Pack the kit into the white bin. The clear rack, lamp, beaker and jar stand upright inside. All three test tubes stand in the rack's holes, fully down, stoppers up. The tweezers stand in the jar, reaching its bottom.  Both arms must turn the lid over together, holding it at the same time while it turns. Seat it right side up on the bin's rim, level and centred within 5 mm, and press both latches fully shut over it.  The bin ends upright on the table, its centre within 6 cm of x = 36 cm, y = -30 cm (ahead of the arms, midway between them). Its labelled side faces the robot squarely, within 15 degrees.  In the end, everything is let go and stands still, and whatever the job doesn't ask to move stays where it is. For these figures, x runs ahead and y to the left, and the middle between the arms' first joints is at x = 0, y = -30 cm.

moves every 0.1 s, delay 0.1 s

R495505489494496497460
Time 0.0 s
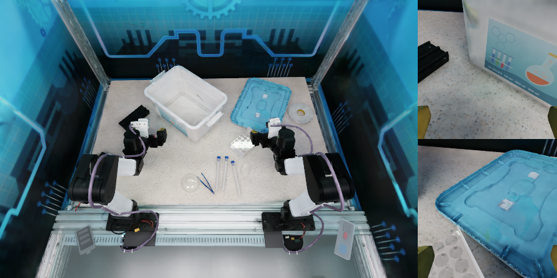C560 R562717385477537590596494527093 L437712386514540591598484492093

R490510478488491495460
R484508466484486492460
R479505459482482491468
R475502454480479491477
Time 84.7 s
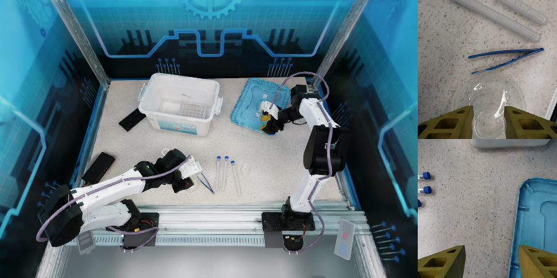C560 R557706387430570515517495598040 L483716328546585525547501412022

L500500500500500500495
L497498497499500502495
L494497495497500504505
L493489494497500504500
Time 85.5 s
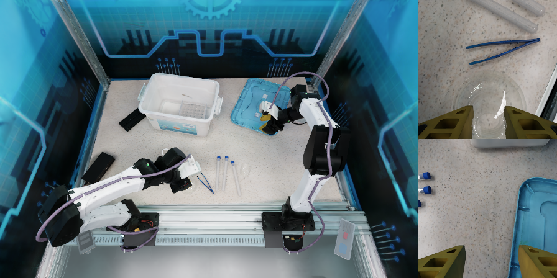C560 R557706387430570515517495598040 L482714326541589522547500412022

L506467506505500494500
L505475504504500495500
L504480503503500496500
L503483502503500496500
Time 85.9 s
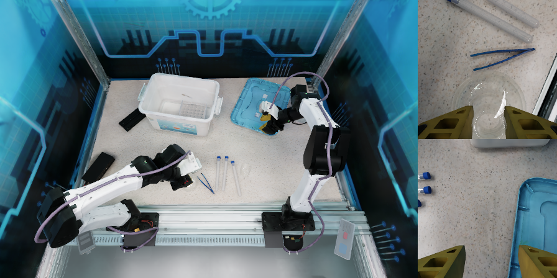C560 R557706387430570515517495598040 L483709327543587523547500412022

L503484502503500496500
L504483503503500496500
L504483503503500496500
L504485503503500496500
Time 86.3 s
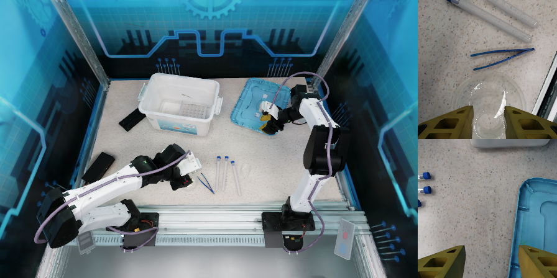C560 R557706387430570515517495598040 L483708327543587524547500412022

L503490501502500498500
L501497500
hold
hold
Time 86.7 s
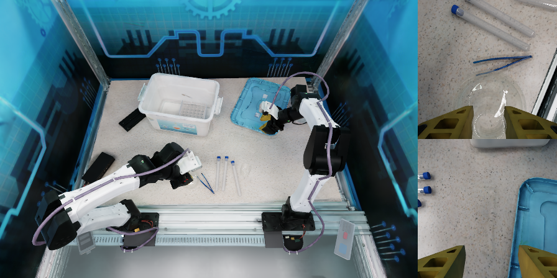C560 R557706387430570515517495598040 L483705328545585525547501412022

hold
L493484502498498503500
L485466504496496506500
L486452520498491503500
L485452534499487501500
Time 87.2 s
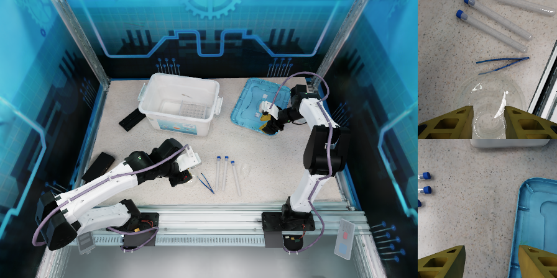C560 R557706387430570515517495598040 L483696329545585527549501413022

L483464543498485502500
L483471547497485503500
L484472549498486502500
L485472551499487501500
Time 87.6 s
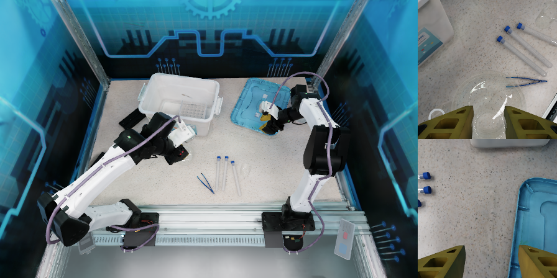C560 R557706387430570515517495598040 L479679345541583537565502424022

L486478546499489501500
L488485541498491501500
L489490537497492501500
L492497526497495502500
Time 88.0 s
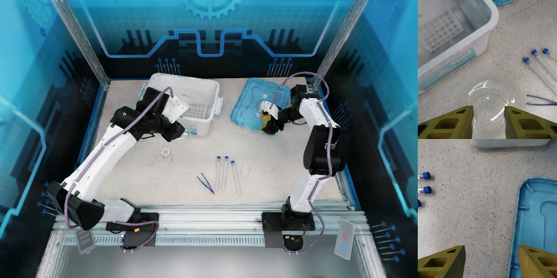C560 R557706387430570515517495598040 L475668361536582545576503435022

L492498528497494501500
L491499531498492501500
L488496541498490500500
L490499534498491500500
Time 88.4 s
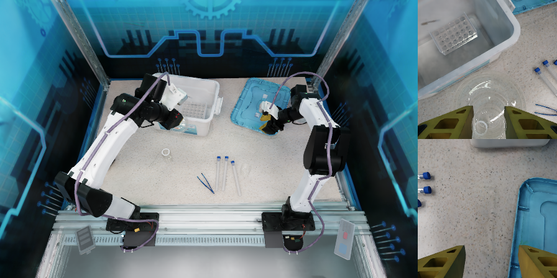C560 R557706387430570515517495598040 L472664371532582547580503440022

L489502536498491500500
L488504537498490500500
L486504545499488500500
L488506537499490500500
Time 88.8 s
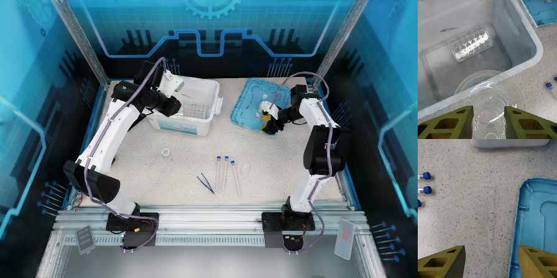C560 R557706387430570515517495598040 L470662382529581551585502448022

L488509537499490500500
L487510540500490500500
L486510548501488499500
L487511542500490499500
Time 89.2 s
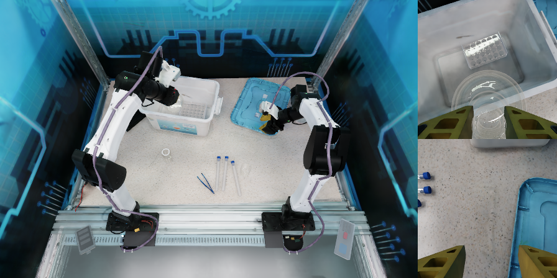C560 R557706387430570515517495598040 L467662393524581554590502457022

L487514543502490499500
L487515545503489499500
L486516551505488498500
L487514548505490498500
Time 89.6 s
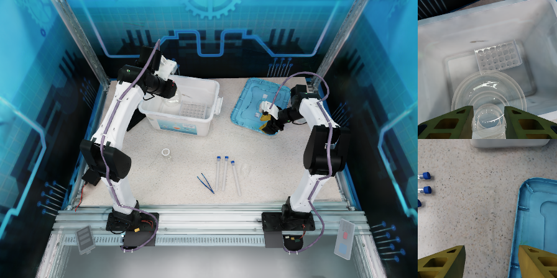C560 R557706387430570515517495598040 L463665404520581555594501465022

L486518546505489499500
L485522545504488499500
L484526548504487499500
L486523540503490499500
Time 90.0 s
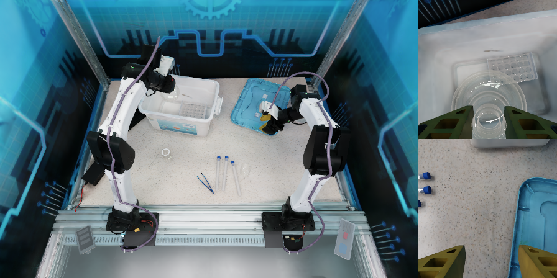C560 R557706387430570515517495598040 L460670414515580558597501475022

L485526539503490499500
L486528539503490499500
L485532543504489499500
L488527536503491499500
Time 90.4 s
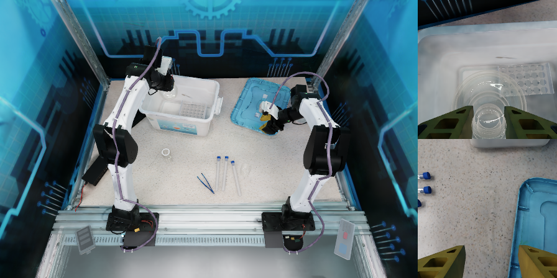C560 R557706387430570515517495598040 L456678422510581558599500483022

L489532531502492499500
L490535529502493500500
L490538529502494500500
L490547523499496501500
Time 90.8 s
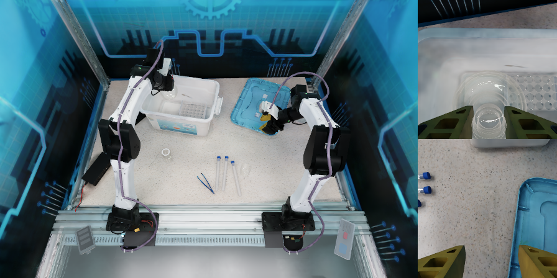C560 R557706387430570515517495598040 L455685429507581559599499490022

L490553515496497501500
L491551509496498502500
L492547507496498502500
L492541509
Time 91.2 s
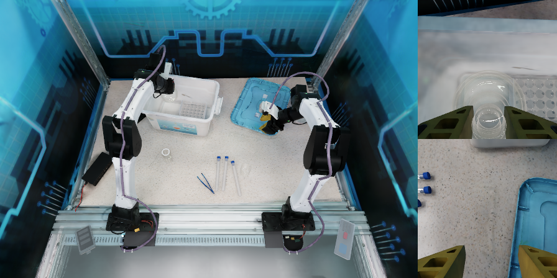C560 R557706387430570515517495598040 L454694431506582557600499491022

L493539510
L493540509
L492541508
L492542506
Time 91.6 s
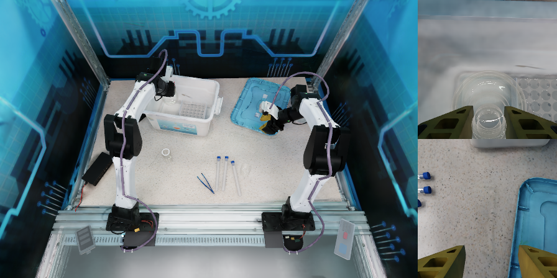C560 R557706387430570515517495598040 L454699432505583556600499491022

L492541505498499501500
L492537504
L492533503497499501500
L492531502497499501500
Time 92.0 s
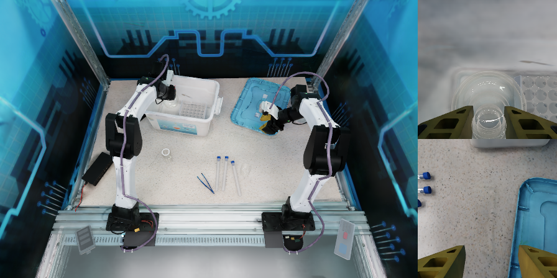C560 R557706387430570515517495598040 L454705432505583555600500491022

L492530501497499501500
L492532500497499502500
L492532500496499502500
L492530501497499501500
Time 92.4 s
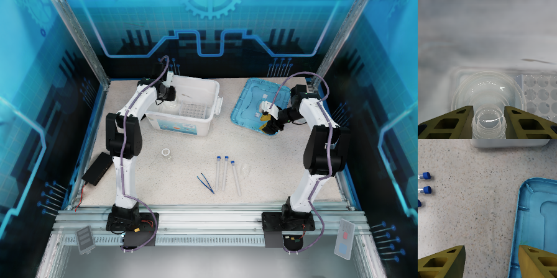C560 R557706387430570515517495598040 L454706432505583555600500491022

L492528502497499501500
L492529502497499501500
L492530501497499501500
L492530501497499501500
L493530501497499501500
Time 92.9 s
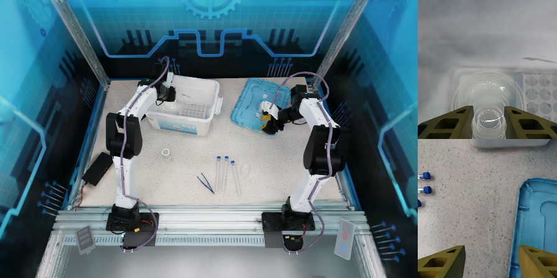C560 R557706387430570515517495598040 L454707432505584555600500491022

L493530501497499501500
L492529500497499502500
L492529500497499502518
L492529500496499502518
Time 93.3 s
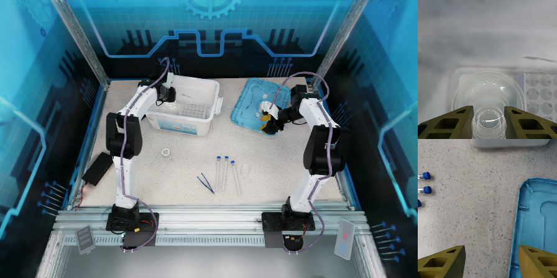C560 R557706387430570515517495598040 L454708432505584555600500491025

L492528500497499502512
L492529499496499502500
L492529499496499502500
L493527498495499502500
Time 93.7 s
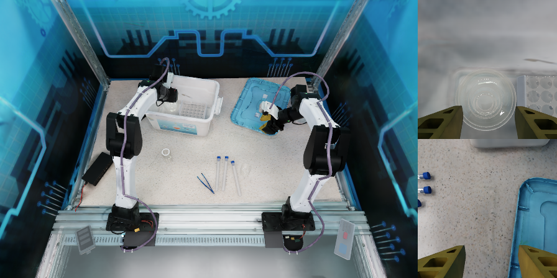C560 R557706387430570515517495598040 L453709432505583555600500492040

L494521497496499501500
L497510498
hold
L501496501
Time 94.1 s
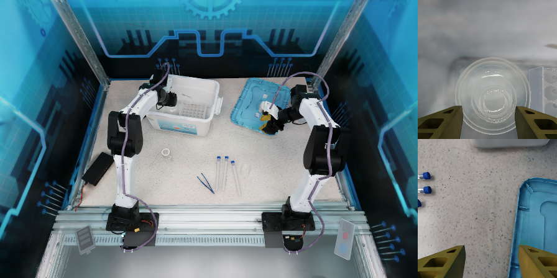C560 R557706387430570515517495598040 L452716431503586551600500493040

L501496501
L501497500
L501497500
L501497500
L500497500
L501497500
L500497500
L500497500
L500497500
L500497500
L500497500
L499489493497500501500
L498480486493500502500
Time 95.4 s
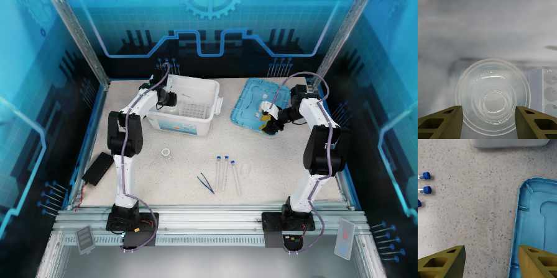C560 R557706387430570515517495598040 L452716432503586552600500493040

L499467484493501502500
L501456485495501502500
L511450476496504502500
L520445467496506502500
